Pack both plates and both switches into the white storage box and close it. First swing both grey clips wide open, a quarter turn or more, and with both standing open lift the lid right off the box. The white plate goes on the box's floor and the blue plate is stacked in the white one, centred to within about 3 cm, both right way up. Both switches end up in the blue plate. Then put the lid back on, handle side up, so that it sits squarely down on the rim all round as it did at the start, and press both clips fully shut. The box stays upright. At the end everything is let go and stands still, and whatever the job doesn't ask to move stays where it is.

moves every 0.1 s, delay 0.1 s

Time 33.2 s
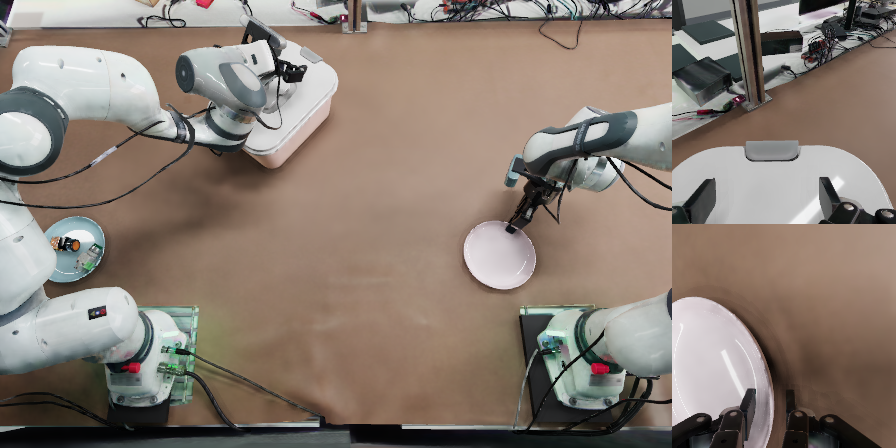C571 R617761329477588459544547576027e638601292 L474716431551561561577499436081e383627323

L499497498
L498498498
L498499498
L498499498
L498499498
L498499498
L498499498
L498499498
L498499498
L498500498
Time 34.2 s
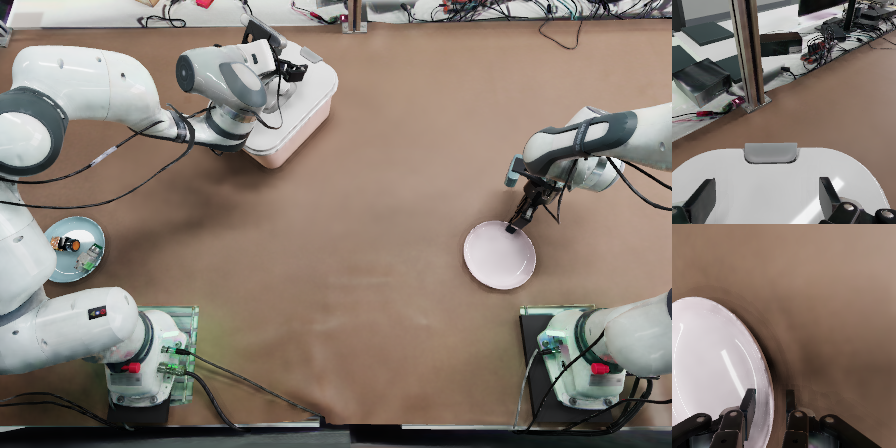C571 R617761329477588459544547576027e638601292 L474716432551561561577499436081e383626323

L498501497
L499502497
L499502498
L499501499
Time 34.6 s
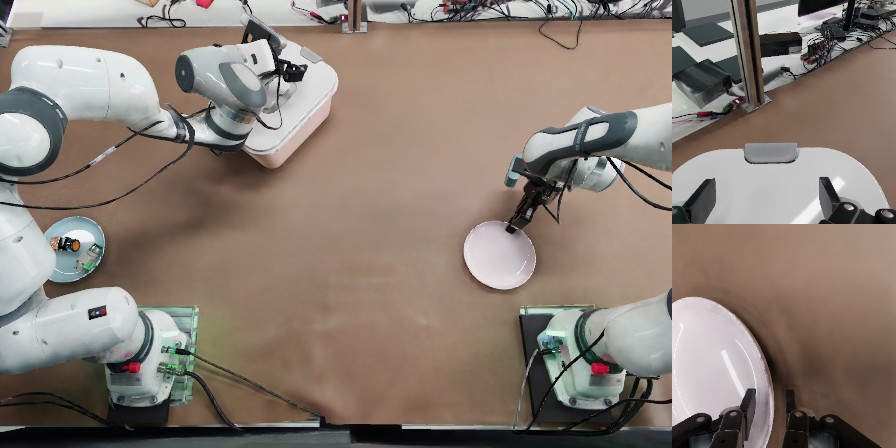C571 R617761329477588459544547576027e638601292 L474716431551561561577500436081e383626322

hold
hold
hold
hold
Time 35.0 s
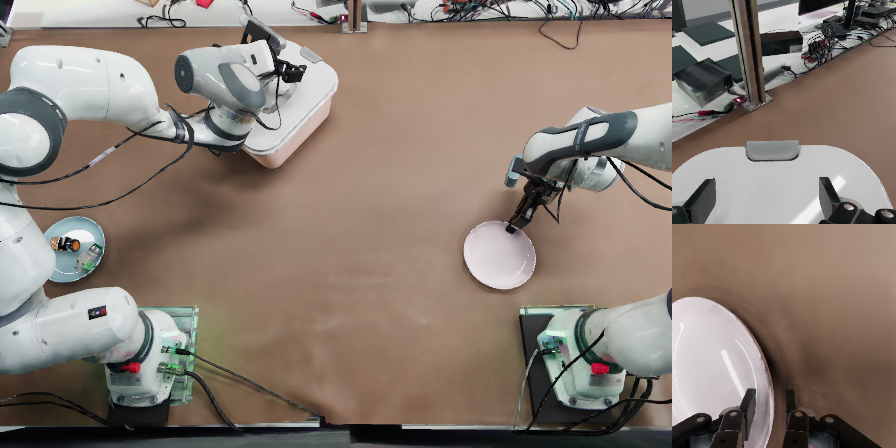C571 R617761329477588459544547576027e638601292 L473716431551561561577500436081e383626322

L502500499
L507501506
L512502513
L523503527
L533502540
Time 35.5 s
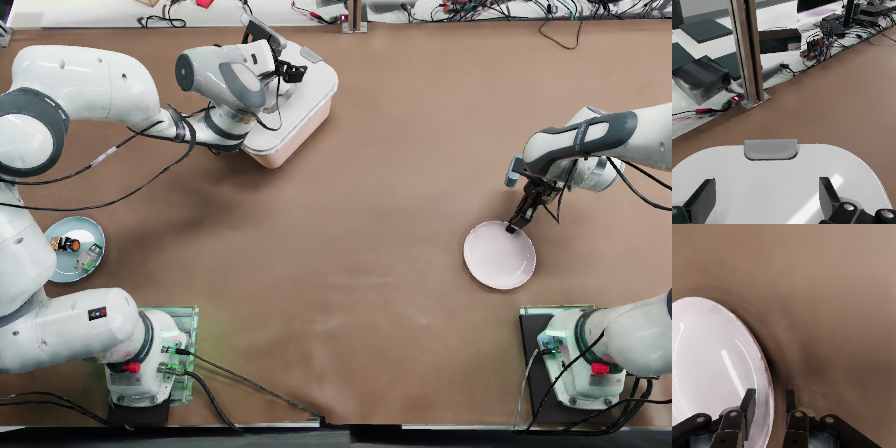C571 R617761329477588459544547576027e638601292 L474717432551562560576499435081e385626322

L538504544
L539507544
L532515535
L525526528
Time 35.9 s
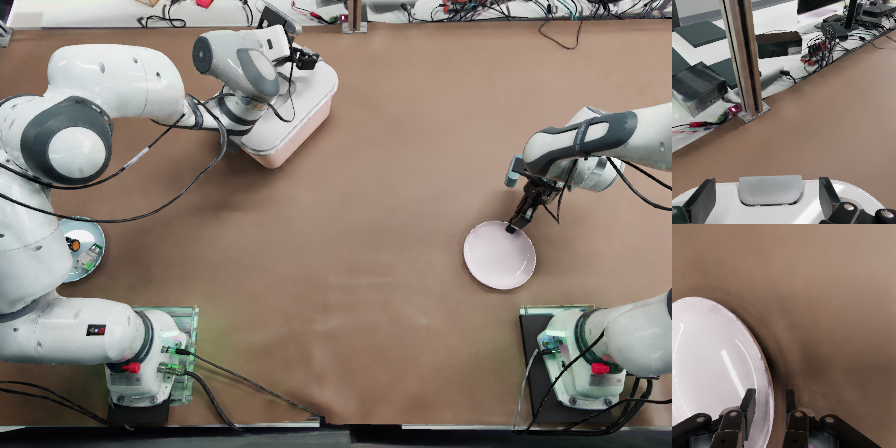C571 R617761329477588459544547576027e638601292 L482716442551562560576500435081e398628322

L515533519
L507536513
L504531510
L504523509
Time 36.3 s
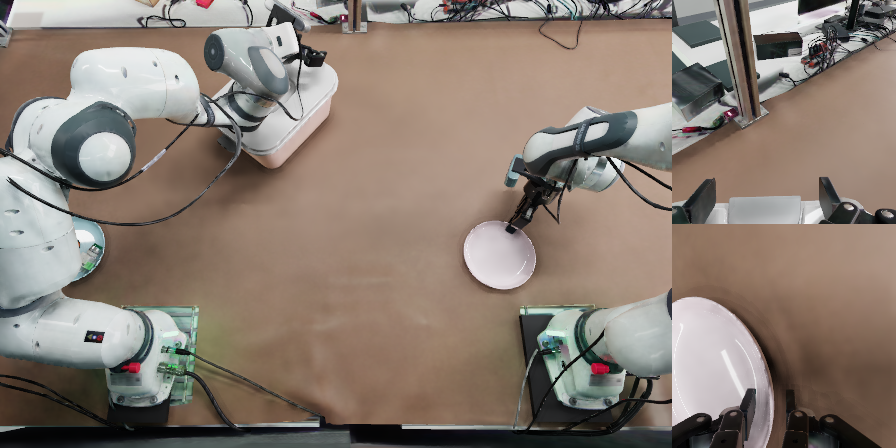C571 R617761329477588459544547576027e638601292 L486721445551562559577499436081e403632324

L504516508
L505514508
L505514507
L505515507
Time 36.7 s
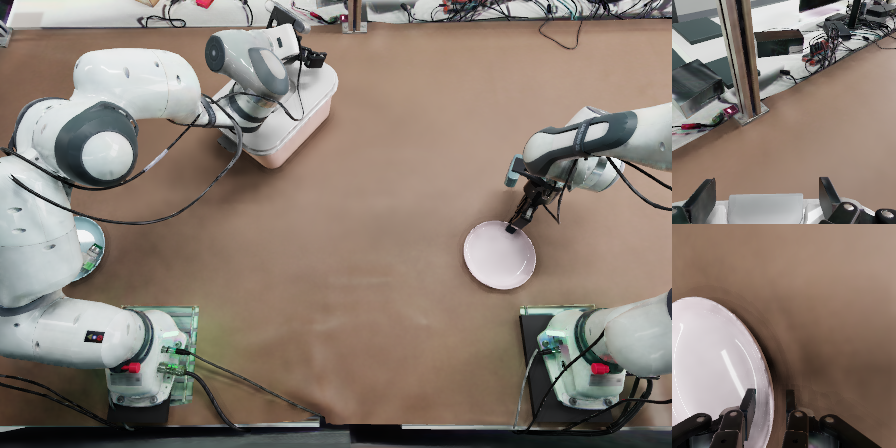C571 R617761329477588459544547576027e638601292 L486721445551562559577498436081e403634324

L504516506
L502517504
L500515503
L499509501
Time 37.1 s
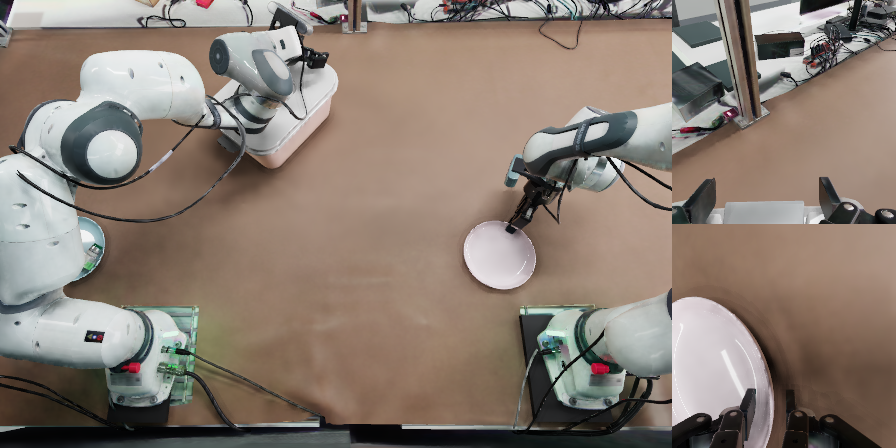C571 R617761329477588459544547576027e638601292 L487723447551561561577499436081e404636326

L499503500
L499500497
L499499496
L499499496
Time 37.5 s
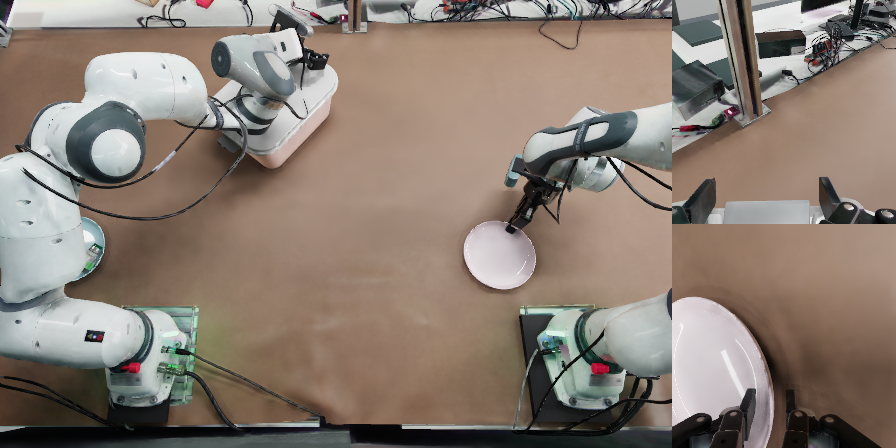C571 R617761329477588459544547576027e638601292 L487725448551561561577499436081e404639327

L499499496
L499499496
L499499496
L499499496
L499499496
L499499496
L499499496
L499499496
L499500497
L499500498
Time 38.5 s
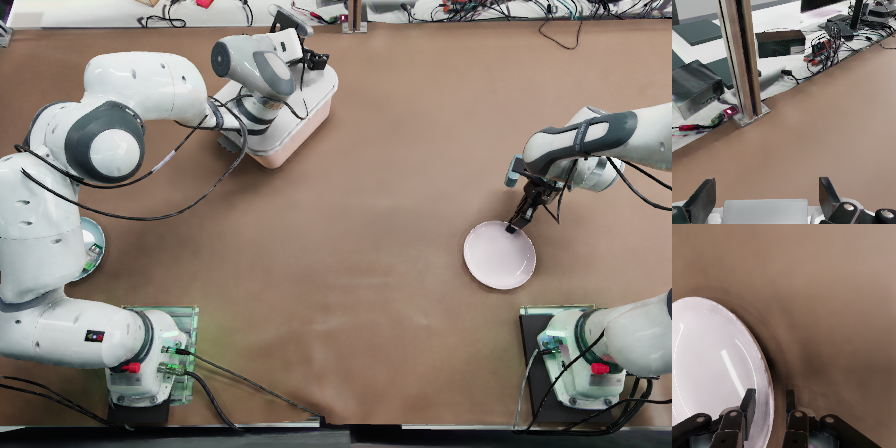C571 R617761329477588459544547576027e638601292 L487725447551561561577499436081e404638327

hold
hold
hold
hold
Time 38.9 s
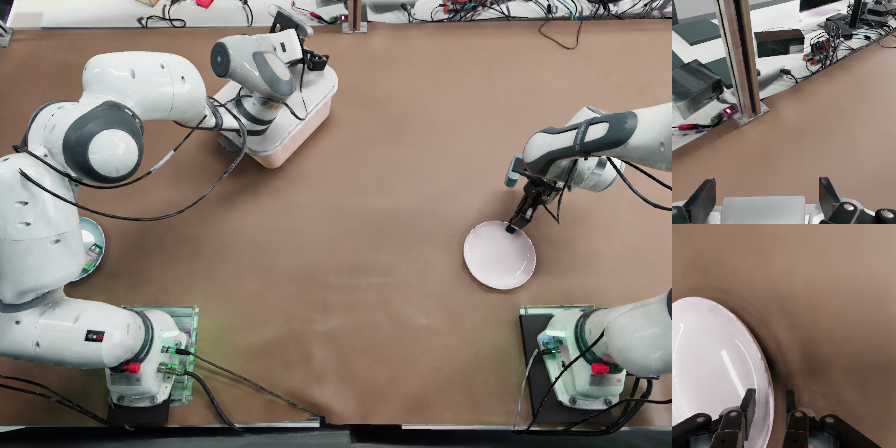C571 R617761329477588459544547576027e638601292 L487725447551561561577499436081e403637327

L499501501500500500472
L499500501500500500472
L500501501500500500474
L503501499500501500490
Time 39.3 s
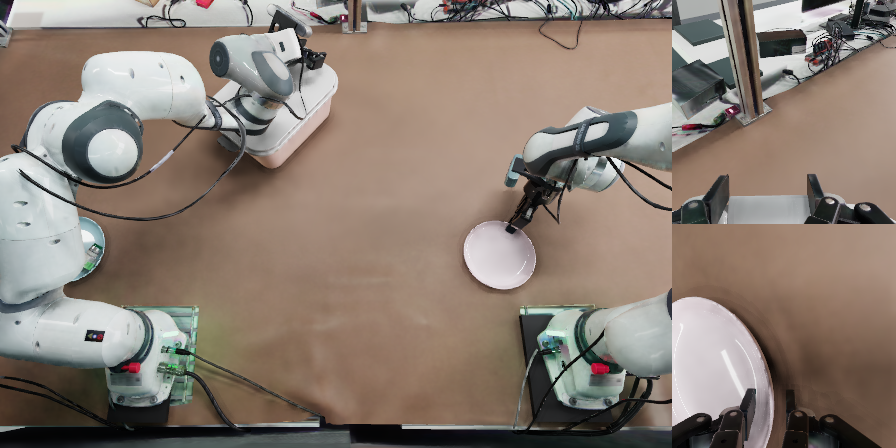C571 R617761329477588459544547576027e638601292 L486724447551561561577500436064e403637327

L503501499500501500490
L503501499500501500490
L503501499
L504502499499501501490
L504502500498501502490e514496493
L504502500497501503490
L503502500496500503490
L503502501496500504490
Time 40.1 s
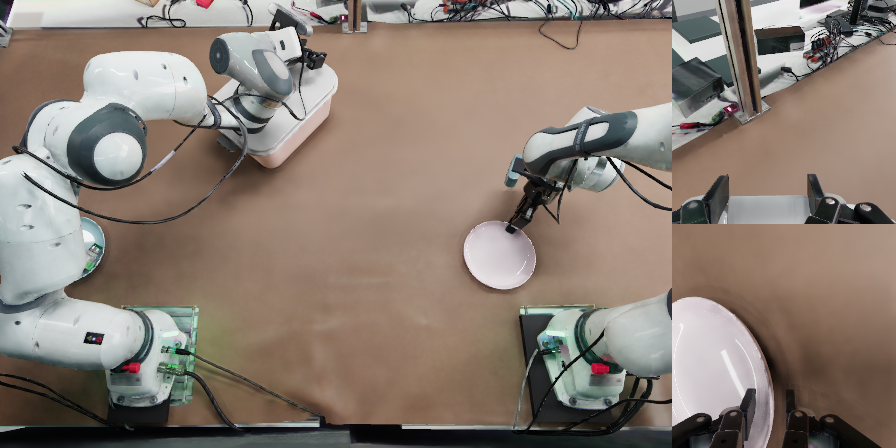C571 R617761329477588459544547576027e638601292 L486725447550563559576500436064e406636325

L503502501495500504490
L503502501495499504490
L503502501495499505490
L503503502494499505490
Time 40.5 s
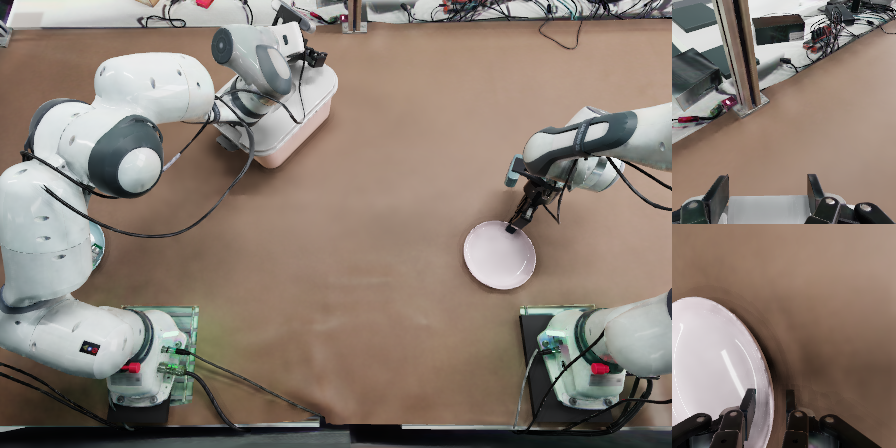C571 R617761329477588459544547576027e638601292 L487725447548567556576500435064e412634321

L503503502493499506490
L503503502492499506490
L503503502491499507490
L503504502491499508490
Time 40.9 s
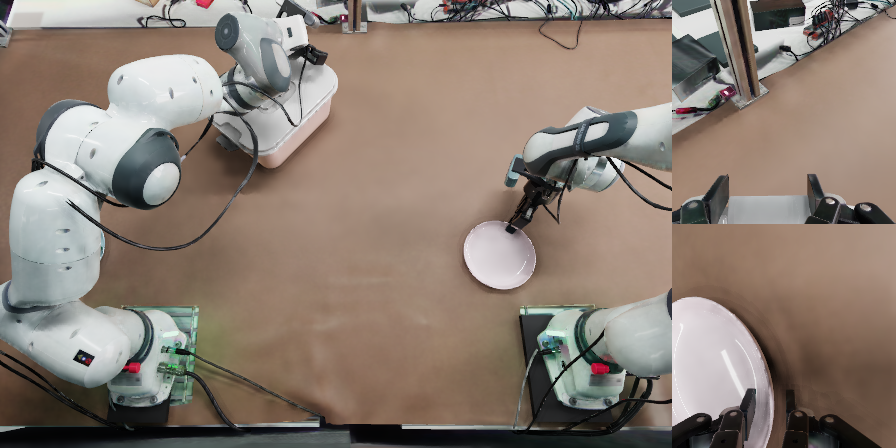C571 R617761329477588459544547576027e638601292 L487725447544574551576500435064e418634318

L503504503490499509490
L504504505490498509490
L505505507491498509490
L506506509492498509490
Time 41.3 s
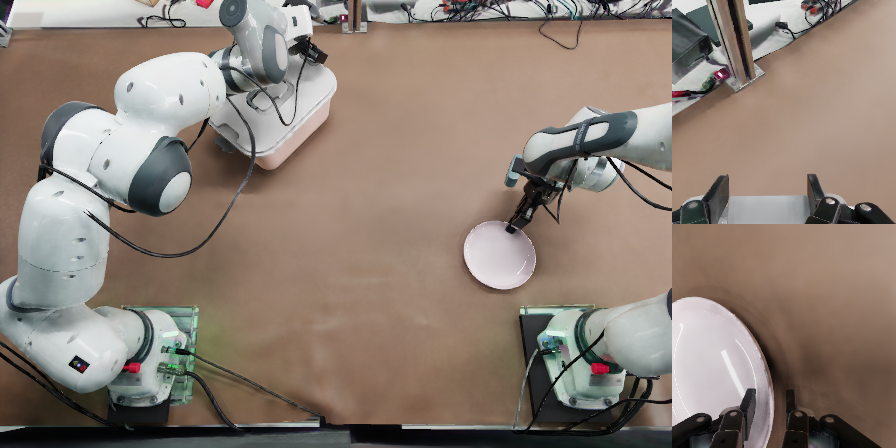C571 R617761329477588459544547576027e638601292 L486725446539582542575498434064e421634316

L507508510492498510490
L508509510492498510490
L508509511492498510490
L508508510493498510490
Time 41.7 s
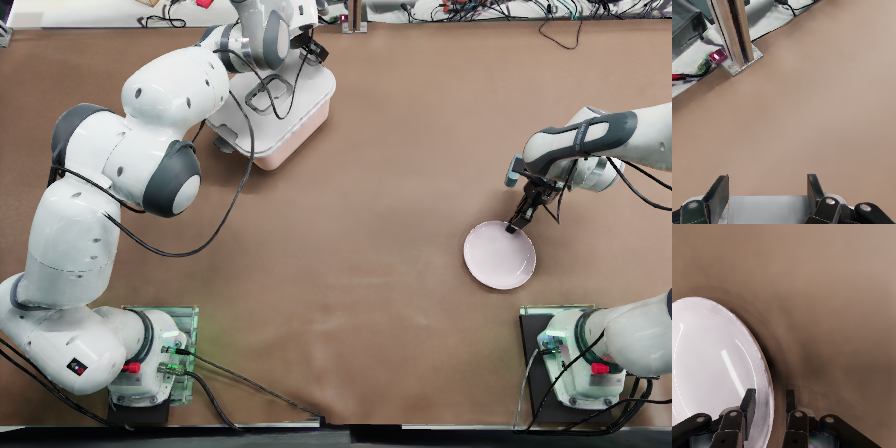C571 R617761329477588459544547576027e638601292 L486725446532589533575497434064e423638317

L508508510494498509490
L508508510494498509490
L508508509495498509490
L508508509496498508490
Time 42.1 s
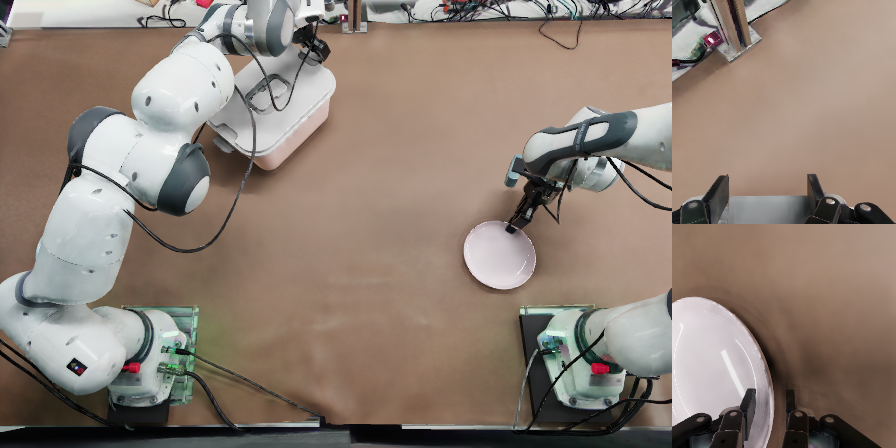C571 R617761329477588459544547576027e638601292 L486726446526593525575497434064e424644320

L507507510497498506490
L507507510499498505490
L506506509500498504490
L506506509501498503490
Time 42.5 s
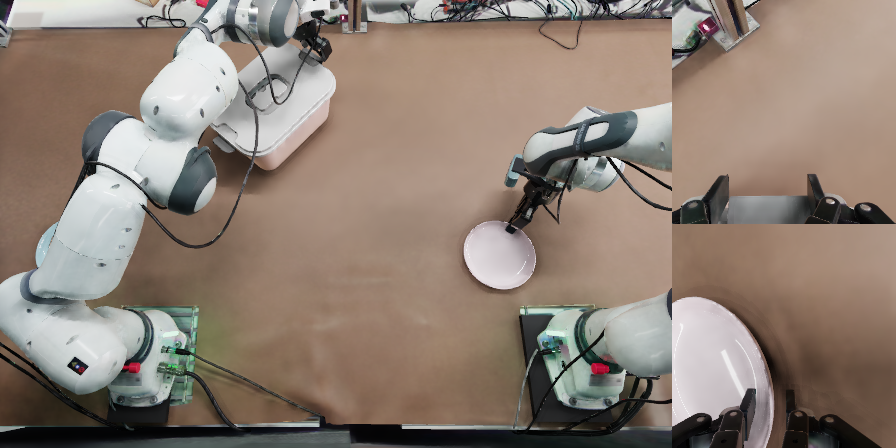C571 R617761329477588459544547576027e638601292 L487727446521596520575497434064e424652324

L507506509502498503490
L507506508503498503490
L507505507503498502490
L506504506
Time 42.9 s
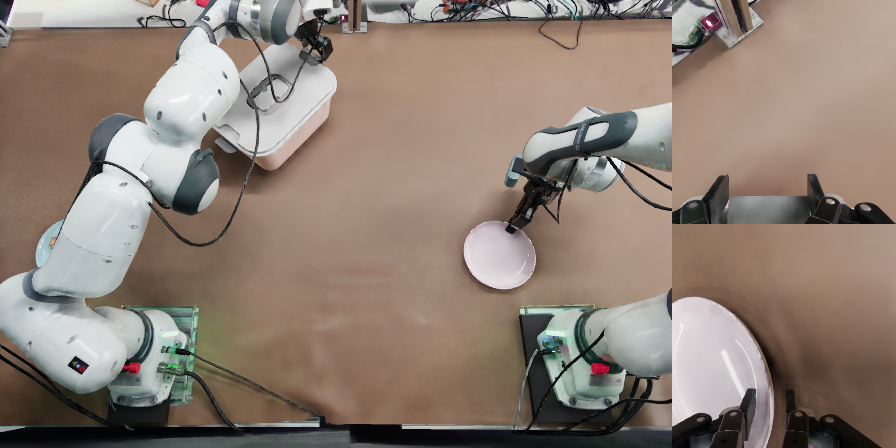C571 R617761329477588459544547576027e638601292 L487727447519596519577498436064e424656325

L505502505
L504500505502502501490
L503499504502502501490
L503499504502502500490e500505501
